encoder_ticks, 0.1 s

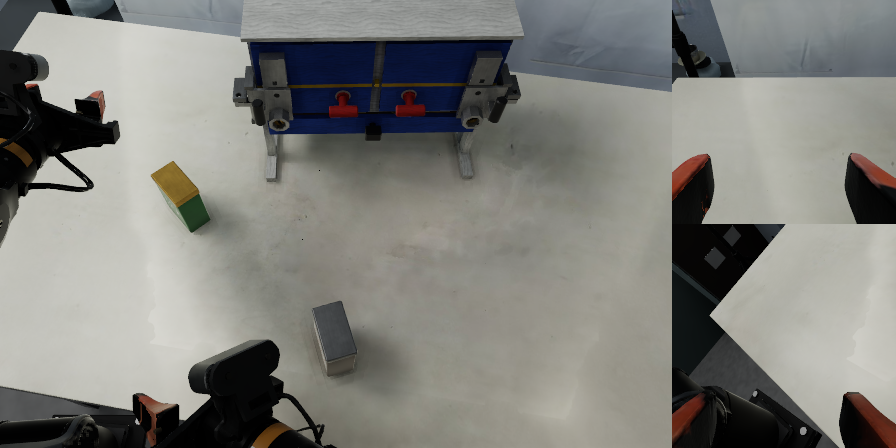R joints 85 100 -49 46 -27 9, 74 173 165, 34 84 -41, 58 -53 -61, 69. L joints 8 66 -39 19 3 -11, 370 373 247, 89 15 -42, 11 -99 -11, 68. Camera 6 -3 704, 47 6 -88, 14 -99 1
3011,3190,1487,2573,1741,2154,69,2141,2804,1606,2263,2083,1921,68

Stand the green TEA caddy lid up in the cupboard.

2917,3215,1386,2500,1819,2153,70,2224,2751,1644,2279,1983,1987,70
